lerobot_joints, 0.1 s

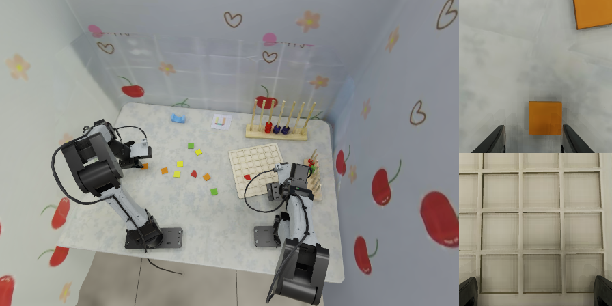R joints -15 47 12 -29 -13 -23, 187 -241 19, 49 10 -87, 19 -98 -1, 80. L joints 28 107 68 -53 20 110, 304 325 35, 11 -32 -94, -99 -16 -6, 38. Camera -168 -46 914, 50 0 -87, -1 -100 -1
{"right_j1.pos": -15.3, "right_j2.pos": 46.7, "right_j3.pos": 12.3, "right_j4.pos": -28.6, "right_j5.pos": -13.1, "right_j6.pos": -22.6, "right_grip.pos": 81, "left_j1.pos": 27.5, "left_j2.pos": 107.5, "left_j3.pos": 67.6, "left_j4.pos": -53.2, "left_j5.pos": 19.7, "left_j6.pos": 109.8, "left_grip.pos": 39}

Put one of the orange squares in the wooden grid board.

{"right_j1.pos": -15.4, "right_j2.pos": 47.3, "right_j3.pos": 11.4, "right_j4.pos": -29.6, "right_j5.pos": -13.1, "right_j6.pos": -22.1, "right_grip.pos": 82, "left_j1.pos": 28.0, "left_j2.pos": 108.7, "left_j3.pos": 67.4, "left_j4.pos": -53.1, "left_j5.pos": 19.3, "left_j6.pos": 110.1, "left_grip.pos": 39}
